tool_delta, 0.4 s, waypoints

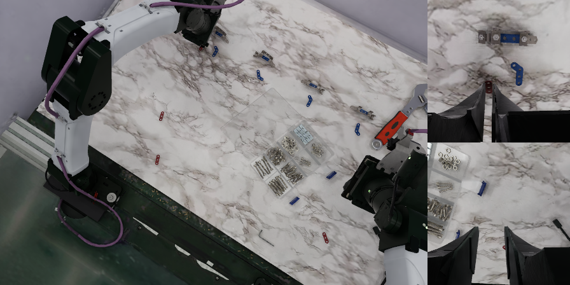R 317 645 19, 20 89 41, 90 0 -43, 30. L -36 738 435, 22 90 38, 86 0 -51, 8. Camera 770, -1 98 19, 100 1 0

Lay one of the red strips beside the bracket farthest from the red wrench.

R500500500500500500499 L503502508500503499492
